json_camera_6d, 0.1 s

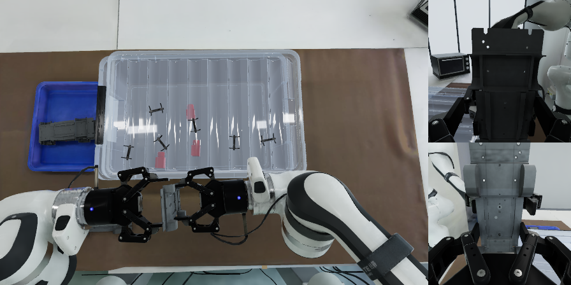R -92 134 519, -100 10 -1, -10 -99 14, 68. L -92 123 485, 100 -8 0, 8 98 -16, 87. Camera 858, 0 -14 -99
{"right": {"position": [-0.092, 0.134, 0.519], "rotation": [-0.006, -0.141, -0.990, -0.096, -0.985, 0.141], "gripper": 0.068}, "left": {"position": [-0.092, 0.123, 0.485], "rotation": [-0.012, -0.162, -0.987, 0.081, 0.983, -0.162], "gripper": 0.087}}

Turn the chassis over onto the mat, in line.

{"right": {"position": [-0.088, 0.128, 0.517], "rotation": [-0.003, -0.140, -0.990, -0.086, -0.986, 0.140], "gripper": 0.028}, "left": {"position": [-0.092, 0.122, 0.487], "rotation": [-0.003, -0.145, -0.989, 0.093, 0.985, -0.145], "gripper": 0.088}}
